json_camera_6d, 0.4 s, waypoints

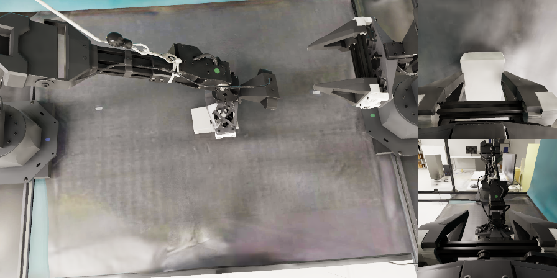R 186 -122 583, -100 7 -1, -7 -96 27, 67. L 29 -53 851, 3 30 95, 13 94 -30, 47. Camera 816, -1 -31 -95
{"right": {"position": [0.186, -0.122, 0.583], "rotation": [-0.009, -0.274, -0.962, -0.066, -0.959, 0.274], "gripper": 0.067}, "left": {"position": [0.029, -0.053, 0.851], "rotation": [0.992, -0.128, 0.011, 0.125, 0.945, -0.302], "gripper": 0.047}}

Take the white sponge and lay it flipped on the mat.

{"right": {"position": [0.186, -0.122, 0.583], "rotation": [-0.008, -0.275, -0.962, -0.066, -0.959, 0.275], "gripper": 0.067}, "left": {"position": [0.030, -0.054, 0.851], "rotation": [0.992, -0.128, 0.010, 0.125, 0.945, -0.302], "gripper": 0.067}}
